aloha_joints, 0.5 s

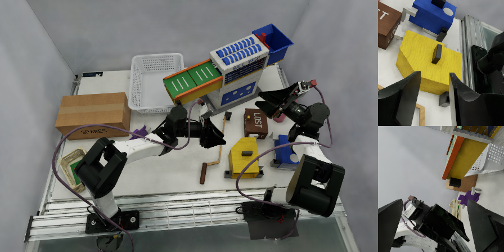R joints -26 77 37 53 -67 87, 338 -282 281, 76 65 8, 23 -14 -96, 83. L joints -47 104 61 34 44 -17, 241 -133 183, -2 -99 -11, -92 -3 39, 37. Camera -141 10 932, 51 -3 -86, -7 -100 -1
[-0.818, 1.807, 1.060, 0.591, 0.774, -0.299, 0.44, -0.457, 1.349, 0.643, 0.922, -1.164, 1.516, 0.99]

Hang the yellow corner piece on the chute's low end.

[-0.967, 1.923, 1.177, 0.549, 0.651, -0.003, 0.45, -0.457, 1.349, 0.643, 0.922, -1.164, 1.516, 1.00]
